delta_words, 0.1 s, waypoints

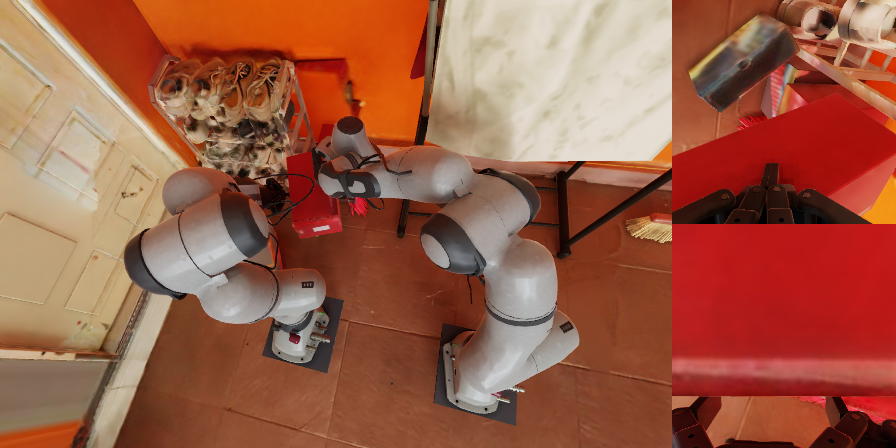R -112 996 598, -21 97 7, -12 -10 99, 88. L -296 989 571, 46 75 48, -10 -49 87, 0. Camera 1326, -11 91 41, 99 12 0

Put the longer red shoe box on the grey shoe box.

R left 49 up 2 near 35 cw 2 tipleft 1 close 1 L left 16 up 3 near 33 cw 3 tipright 1 open 1
